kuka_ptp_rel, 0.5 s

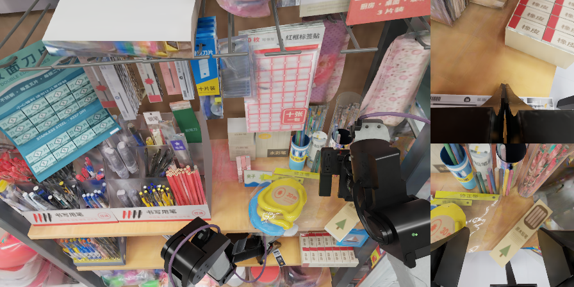R joints 20 76 118 -77 18 11, 271 -179 436, 85 -2 -53, -1 -100 2, 87. L joints -34 113 24 68 28 9, 276 -49 18, 41 -86 -31, -90 -44 2, 0. Camera -128 10 1065, 61 13 -78, 8 -99 -10

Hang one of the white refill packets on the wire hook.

L: PTP_REL {A1 4.68, A2 -2.33, A3 -3.46, A4 2.01, A5 4.65, A6 1.74}
